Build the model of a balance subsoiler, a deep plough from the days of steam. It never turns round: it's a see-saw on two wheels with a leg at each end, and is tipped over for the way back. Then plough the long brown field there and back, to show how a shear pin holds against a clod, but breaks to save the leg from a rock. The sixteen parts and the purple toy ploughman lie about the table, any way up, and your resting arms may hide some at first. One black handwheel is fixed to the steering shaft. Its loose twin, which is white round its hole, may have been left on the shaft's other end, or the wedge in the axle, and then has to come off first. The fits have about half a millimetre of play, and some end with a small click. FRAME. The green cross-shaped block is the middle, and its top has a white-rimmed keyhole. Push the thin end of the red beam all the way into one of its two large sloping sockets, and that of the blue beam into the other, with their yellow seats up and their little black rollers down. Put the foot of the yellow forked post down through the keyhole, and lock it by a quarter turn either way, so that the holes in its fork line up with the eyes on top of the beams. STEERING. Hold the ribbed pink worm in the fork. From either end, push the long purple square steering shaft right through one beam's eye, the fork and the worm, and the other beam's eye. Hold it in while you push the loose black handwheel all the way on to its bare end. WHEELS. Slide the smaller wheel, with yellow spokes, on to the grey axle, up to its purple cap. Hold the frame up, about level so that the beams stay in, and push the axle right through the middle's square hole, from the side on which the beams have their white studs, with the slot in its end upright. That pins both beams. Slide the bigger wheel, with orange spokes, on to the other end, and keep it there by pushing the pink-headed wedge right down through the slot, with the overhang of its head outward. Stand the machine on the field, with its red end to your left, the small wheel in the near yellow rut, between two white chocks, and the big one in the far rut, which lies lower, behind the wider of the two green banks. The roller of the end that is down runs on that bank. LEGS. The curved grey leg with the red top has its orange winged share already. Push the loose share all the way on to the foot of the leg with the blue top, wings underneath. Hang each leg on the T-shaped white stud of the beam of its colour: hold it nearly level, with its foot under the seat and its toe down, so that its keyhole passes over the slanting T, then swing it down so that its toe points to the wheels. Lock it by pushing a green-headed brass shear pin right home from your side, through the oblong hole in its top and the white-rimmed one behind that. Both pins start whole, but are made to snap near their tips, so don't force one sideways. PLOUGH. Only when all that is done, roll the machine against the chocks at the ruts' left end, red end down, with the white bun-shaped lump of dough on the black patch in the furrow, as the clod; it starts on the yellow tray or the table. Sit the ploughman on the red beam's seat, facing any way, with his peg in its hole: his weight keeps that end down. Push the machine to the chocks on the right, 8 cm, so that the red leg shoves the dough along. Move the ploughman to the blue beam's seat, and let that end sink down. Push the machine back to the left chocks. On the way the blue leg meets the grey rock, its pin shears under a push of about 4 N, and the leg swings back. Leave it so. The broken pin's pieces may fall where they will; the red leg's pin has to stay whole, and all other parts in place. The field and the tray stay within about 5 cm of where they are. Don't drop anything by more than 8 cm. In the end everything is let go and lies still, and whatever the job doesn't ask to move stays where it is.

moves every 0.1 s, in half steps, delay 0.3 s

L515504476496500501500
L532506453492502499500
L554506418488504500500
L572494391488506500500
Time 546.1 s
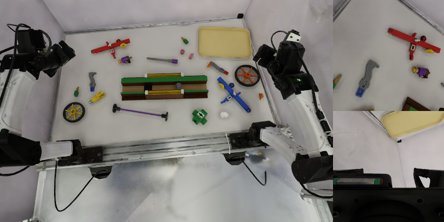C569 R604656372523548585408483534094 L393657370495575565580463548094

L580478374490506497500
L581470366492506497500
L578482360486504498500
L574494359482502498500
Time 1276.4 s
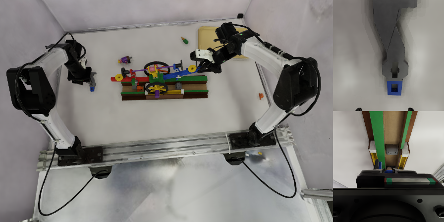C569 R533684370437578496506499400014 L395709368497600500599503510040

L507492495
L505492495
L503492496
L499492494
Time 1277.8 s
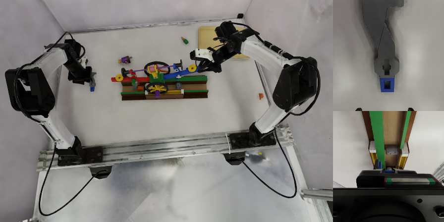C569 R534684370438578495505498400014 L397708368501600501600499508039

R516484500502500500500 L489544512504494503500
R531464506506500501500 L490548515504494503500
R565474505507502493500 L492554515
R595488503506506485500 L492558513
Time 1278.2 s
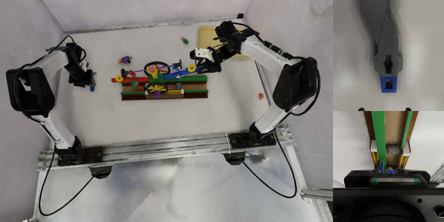C569 R533683371437578496505499400035 L397712365501600499600499508036

R635514500510508470500 L496550513500496502500
R657536499515510460500 L501540510498498500500
R673554495517508449500 L502528512
R679564494517508443500 L501522510
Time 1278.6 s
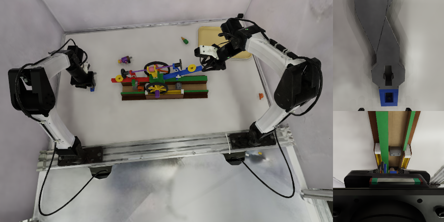C569 R540681373439579499503501400035 L397716366501600501600499508036

R679566484512506440500 L499522508
R682564472510504438500 L499520508
R682558455504502437500 L499520508
R682552445501500435500 L499520508
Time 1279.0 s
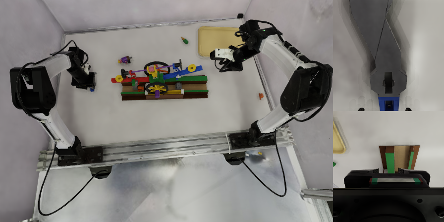C569 R566688375459590510496509400035 L397718366501600500600499508036

R679546432495498436500 L499518508
R675546418489498435500 L499510508
R661542410482496440500 L499500508
R647538408478494442500 L499496508
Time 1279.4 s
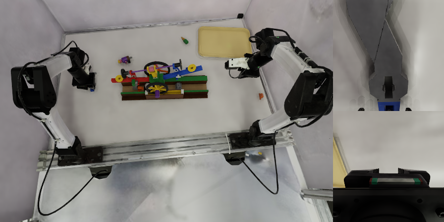C569 R588695371481597512494511401035 L397720366501600499600499508036

R615534422478494455500 L499496506
R588532434479494462500 L499494506
R558532454484494474500 L499494504
R540534466489496481500 L499496504
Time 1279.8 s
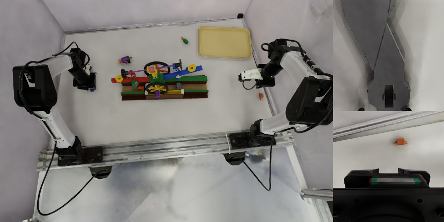C569 R610701361505600506495506400035 L397721366501600499600499509036

R527528472492496487500
R519520477493498491500
R517514476491498491500
R517512476491500493500
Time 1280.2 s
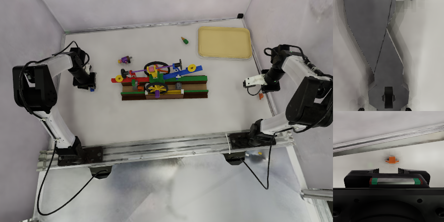C569 R617705357514599502497502400035 L397720367501600500600499509036

R514512472489500493500
R514512472489500493500
R513510474489500493500
R508506481493500495500
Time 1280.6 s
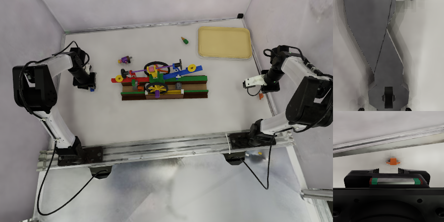C569 R618706357515599503497503400035 L397720367501600500600499509036

R504502487
R501502492
R499498496
hold
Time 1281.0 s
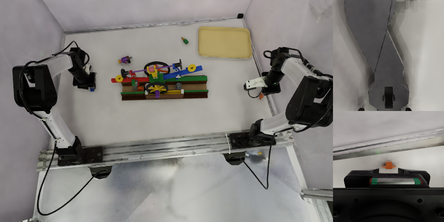C569 R620707354519598499497500400035 L396720367501600500600499509036

hold
hold
hold
hold
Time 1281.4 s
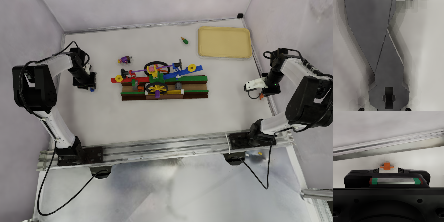C569 R620707354519598498497499400035 L396720367501600500600499509036

hold
L500500500500500500489
L502500500502500500489
L500500500502500500492
hold
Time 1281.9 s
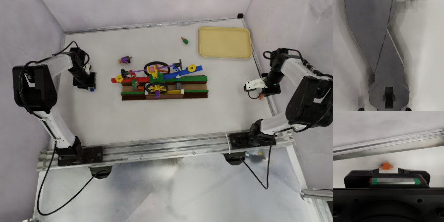C569 R620707353519598498497498400035 L396720367501600500600499509034

hold
hold
L502500498500500500476
L502500498500500500476
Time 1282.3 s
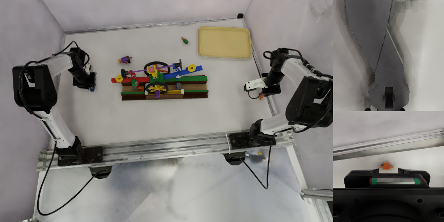C569 R620707353519598498497499400035 L396720367501600500600499509025

L502500498500500500481
L500500498500500500481
L500500498500500500481
hold
